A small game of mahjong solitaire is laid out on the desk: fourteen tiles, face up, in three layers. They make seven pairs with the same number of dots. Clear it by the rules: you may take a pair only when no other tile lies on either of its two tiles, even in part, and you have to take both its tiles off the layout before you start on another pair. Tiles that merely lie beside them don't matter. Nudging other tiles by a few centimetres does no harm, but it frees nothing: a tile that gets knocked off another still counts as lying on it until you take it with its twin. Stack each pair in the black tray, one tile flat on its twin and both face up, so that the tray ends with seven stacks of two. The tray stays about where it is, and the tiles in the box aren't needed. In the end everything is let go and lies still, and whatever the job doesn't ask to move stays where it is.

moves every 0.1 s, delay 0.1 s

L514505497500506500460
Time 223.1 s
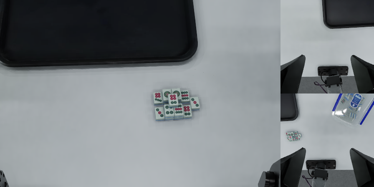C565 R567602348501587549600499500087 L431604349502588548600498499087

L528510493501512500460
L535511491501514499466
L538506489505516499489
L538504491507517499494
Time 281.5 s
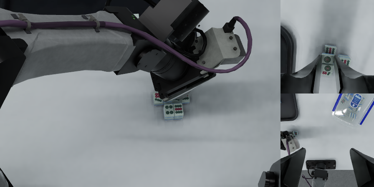C565 R567602348501587549600499500087 L524668337557581514522502403024

L496477529499503502490
L491485532498504503490
L488492533497506503490
L489495531496508503490
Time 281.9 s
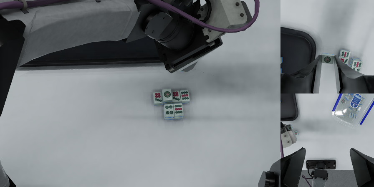C565 R567602348501587549600499500087 L524662349557581517524503403024

L491495533496509502490
L492497535497509502490
L492499534497509501490
L492501532497509501490
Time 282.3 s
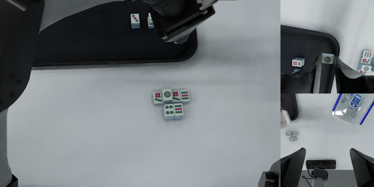C565 R567602348501587549600499500087 L522661364556581515520503402024

L492505531496509501490
L492508527496509501490
L493509521496509501490
L494506508496508501490
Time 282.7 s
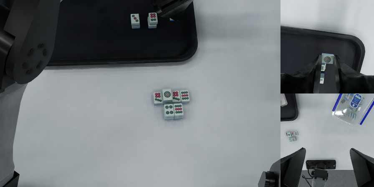C565 R567602348501587549600499500087 L520664377556582512516504401023

L496508500496508500490
L498510496496507500490
L498512497497507499490
L498513499497506500490
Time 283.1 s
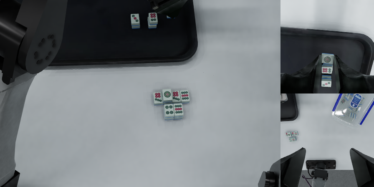C565 R567602348501587549600499500087 L520668378556582508511502401023

L498507499498504499490
L499505499498503499490
L500504499498503498490
L500507499498503498490
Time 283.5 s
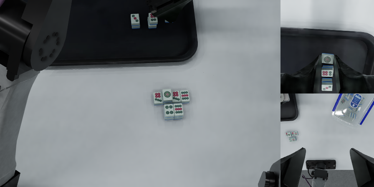C565 R567602348501587549600499500087 L520670378555583507510502401023

L500509499498503498490
L500509499499502498490
L500507498499502498490
L499506497498502498490
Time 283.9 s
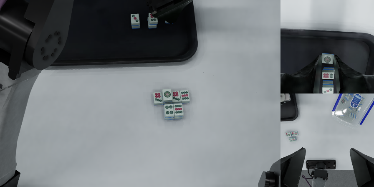C565 R567602348501587549600499500087 L520672379556583507510502400023

L499505496498502499490
L499504496498502499490
L498504496497502499490
L498504496497502499490
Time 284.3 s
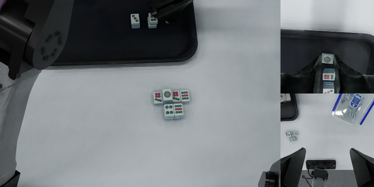C565 R567602348501587549600499500087 L520672379556582507509502400023

L498504496498502499490
L498504496
L498503496
L500500498
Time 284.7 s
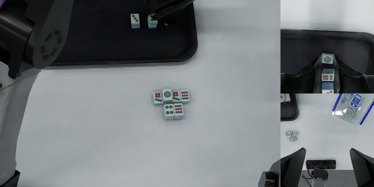C565 R567602348501587549600499500087 L520673378557582505508501400023

hold
hold
hold
L499499500500500500514
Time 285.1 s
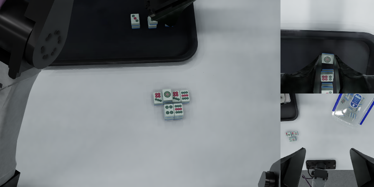C565 R567602348501587549600499500087 L520673378557582505508500400023

L499499500500500500512
L500499500500500500509
hold
hold
